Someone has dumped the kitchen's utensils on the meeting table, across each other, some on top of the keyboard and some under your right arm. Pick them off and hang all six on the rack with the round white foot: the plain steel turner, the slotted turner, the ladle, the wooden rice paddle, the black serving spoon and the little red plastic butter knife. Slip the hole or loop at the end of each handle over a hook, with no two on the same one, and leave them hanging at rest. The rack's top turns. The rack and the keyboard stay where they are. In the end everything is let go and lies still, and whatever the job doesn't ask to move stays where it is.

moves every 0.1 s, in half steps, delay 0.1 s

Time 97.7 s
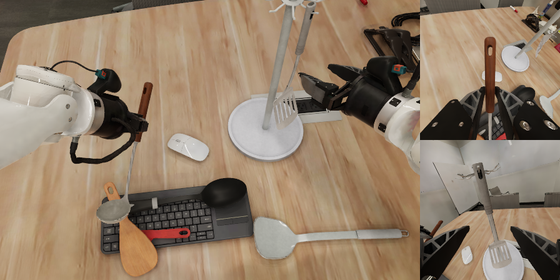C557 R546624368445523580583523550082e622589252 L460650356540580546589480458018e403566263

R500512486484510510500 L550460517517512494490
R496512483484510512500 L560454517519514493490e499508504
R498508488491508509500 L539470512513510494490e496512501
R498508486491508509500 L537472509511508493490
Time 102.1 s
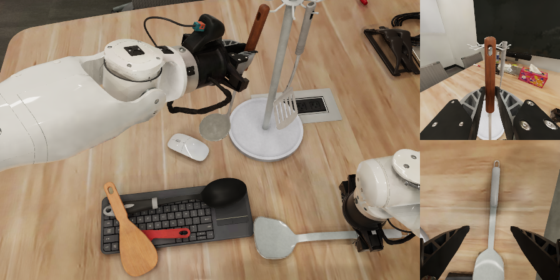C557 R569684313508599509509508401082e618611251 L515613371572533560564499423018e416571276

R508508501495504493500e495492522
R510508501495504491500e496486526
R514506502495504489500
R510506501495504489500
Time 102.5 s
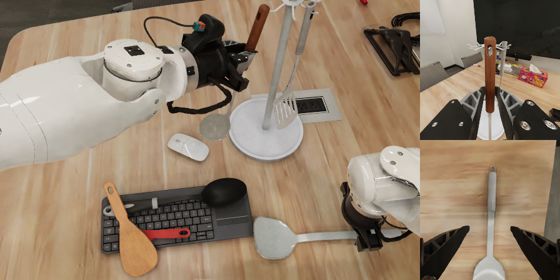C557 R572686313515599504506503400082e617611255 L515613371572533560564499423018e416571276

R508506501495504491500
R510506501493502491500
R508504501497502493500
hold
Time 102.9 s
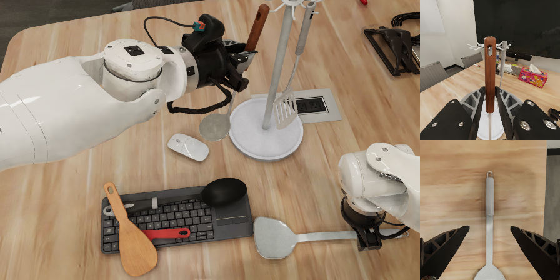C557 R574687313522598500504499400082e616608260 L515613371572533560564499423018e416571276

hold
hold
hold
L503498505500498502490
L507496509497496504490
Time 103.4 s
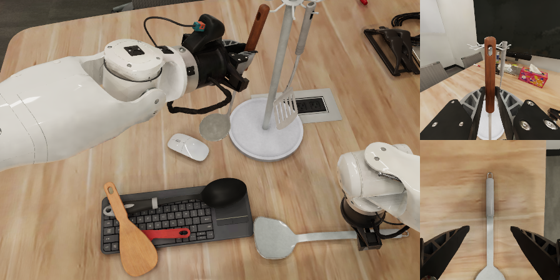C557 R574687313522598500504499400082e616607260 L514614371572534561565500424018e416571277

L513496510
L513496510
L507502505
L507504505
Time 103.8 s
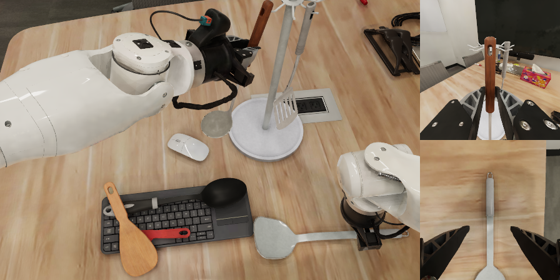C557 R574687313522598500504499400082e616607260 L516613373571535561566500425018e418571278

L509504507
L513504506
L513504506
L508500503
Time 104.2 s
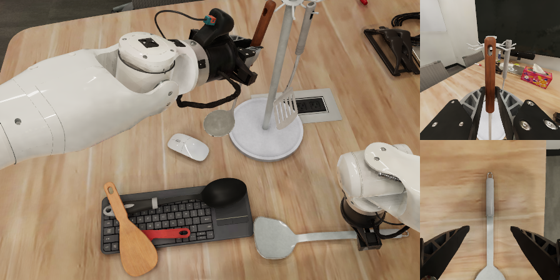C557 R574687313522598500504499400082e616607260 L518614375570535562566500425018e420572279

hold
hold
hold
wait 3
R500528498499500504460 L509504505502500498490
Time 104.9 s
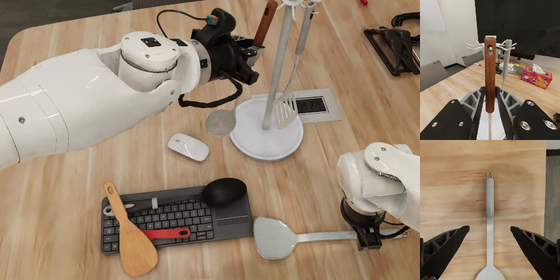C557 R574687313522598500504499400082e616607260 L518614375571535561566500425018e421572279

R501556494501500508460 L516508512505500495490
R505560491499500506472 L518512515507500491490
R505552493500500502491 L516510516510500487490
R503538496 L514508514514500484490
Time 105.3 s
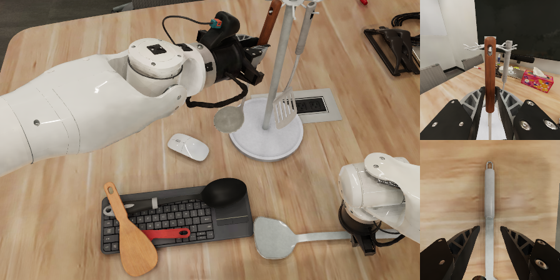C557 R574697313518598501504501400042e616609259 L522615378573528563565500424018e423575281

R503528494 L514508512516500484490
R502516498498500500460 L512508512515498482490
R500508498498500500460 L510506512515498482490
R500502498498500500476 L510506512515500482490
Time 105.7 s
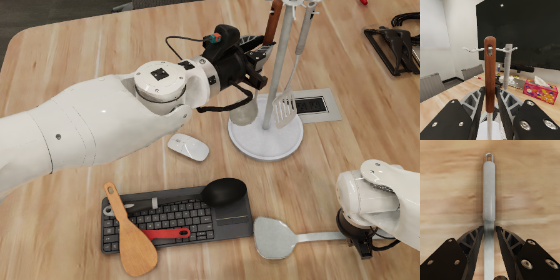C557 R575701313518598501504500400021e616611259 L525616380575511565565500424018e425583284

R500500500500500500485 L512504512517500480490
R500500500500498500485 L505506507510500489490
R500502500500498500485 L500506500
R500482500
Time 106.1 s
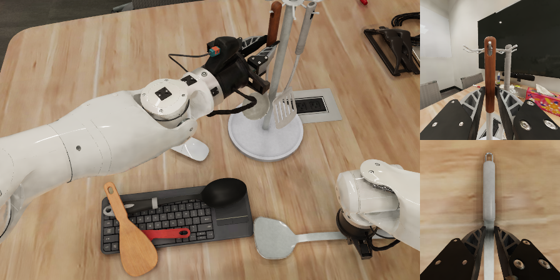C557 R575701313518598501504500400017e616611259 L526617382576498565565500424018e427589285

R500466500
R499470506
R499474506
R500474502
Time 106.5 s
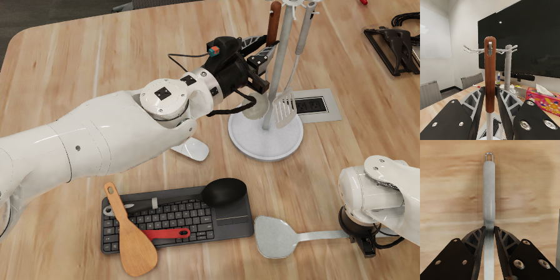C557 R575697312518598500504499400017e616610259 L526617382576498565565500424018e427589285

R499474506
R499480506
R499482504
R499482504
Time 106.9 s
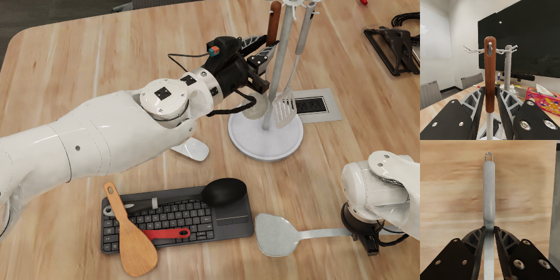C557 R575693312518598500504499400017e617608258 L526616382576498565565500424018e427589285

R499482504
R501482504e504482503
R501486504e503484505
R499494504
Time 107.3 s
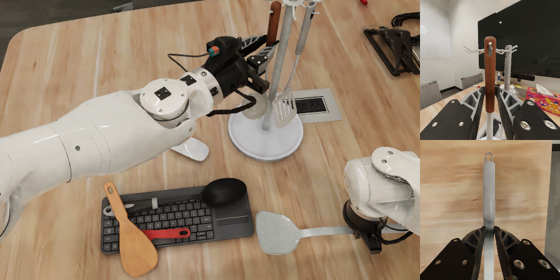C557 R575690312518598500504500400017e617606258 L526616382576498565565500424018e427589285

hold
hold
hold
hold
R498480514512490498490 L500500500500500500514
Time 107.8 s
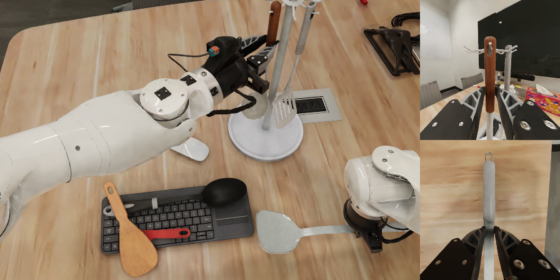C557 R575690312518598501504500400017e618605258 L526616382576498565565500424018e427589285

R496464528523478493490 L500500500500500500510
R495456536526472490490 L500500500500500500507
R493458535526472490490
R491458535526472490490 L486502488
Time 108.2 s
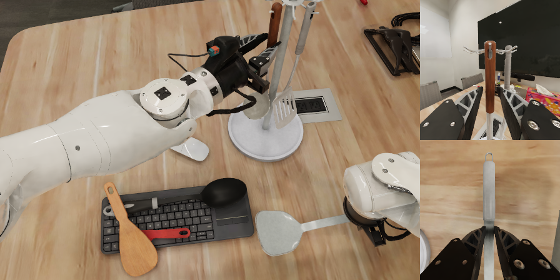C557 R574683318522596519520515403017e619603257 L526616382576498565565500424027e426589285

R489458535524472487490 L471502476
R485458536524472485490 L458512468494496501540
R483458534522474485490 L455520461489494505540
R481460532520476487490 L453534463483492508540
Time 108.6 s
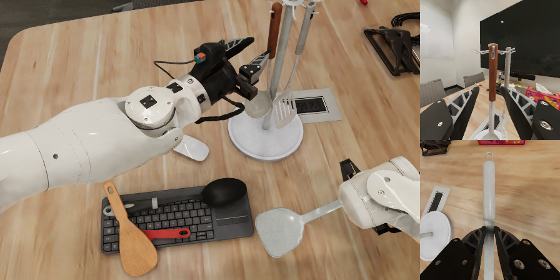C557 R572674326525588541541529414017e619601256 L519617377574500567567499426051e420587282

R479464531520476487490 L454542467477488507522
R485474522514482490490 L467536475481490505509e467502479
R483474520512482490490 L467534477481490505500e469506477
R482466528516480486490 L457542476475486507500
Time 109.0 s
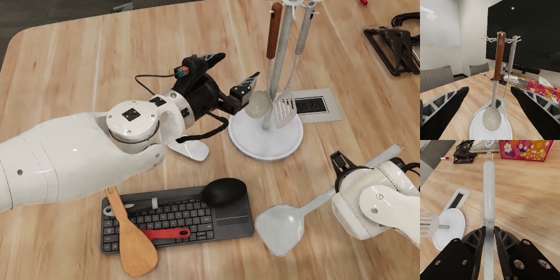C557 R569667332526579556557534425017e619601257 L509624372568513573574492433082e411585276

R483474522514484490490 L465536477479490505500
R481474522514484488490 L467532477481490503500
R476466527516480484490 L453544475475484505500
R479474519512484490490 L465534479481488505500
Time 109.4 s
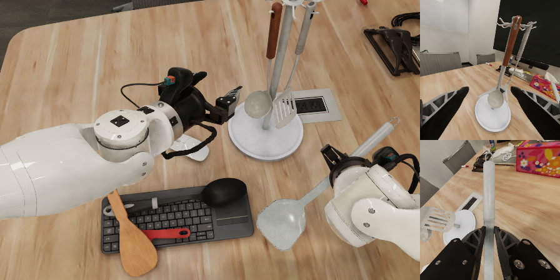C557 R565660338525569568569536438017e618602259 L500632368559528576580485443082e406585272

R479472519514484488490 L467530475481488505500
R474464527519480482490 L456540471475482505500
R477474519512486488490 L467530477481486503500e482510483
R477472519512486486490 L469530475479488503500e484512484
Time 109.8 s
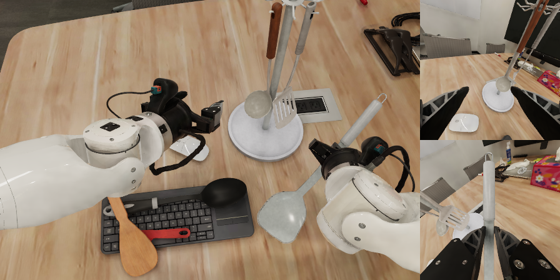C557 R560654343522559577580534451017e617604261 L492639363549541577587480455082e402584268

R470462526519482480490 L458538470475482503500
R477474517514486488490 L467530477482486501500
R476474515512486488490e494498515 L471528476482488501500
R469460522519484480490 L456534471475482503500
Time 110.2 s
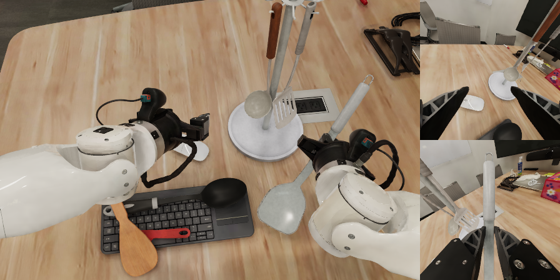C557 R555648347519548585588529463017e615606264 L484646358540554574592475469082e399585265

R473470516514488486490 L469524477484486502500
R474472514512488486490 L469524475484486502500
R467460520519486478490 L458534466477480503500
R474470514514490484490 L469524477484486502500
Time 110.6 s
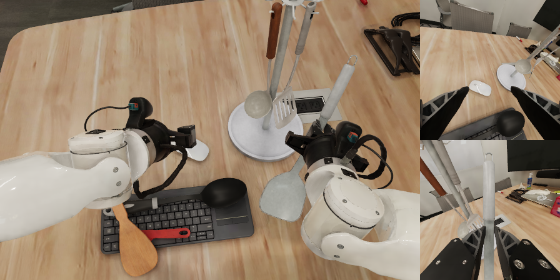C557 R549640351516535592595521476017e613607267 L475652352529565570595474485082e398585263

R472474512512490484490 L471524474484486502500e493512491
R466460515519488478490 L456534466477480503500e491514491
R472470510514490486490 L472528472482486501500
R476476513514492488490 L471526474483486504500
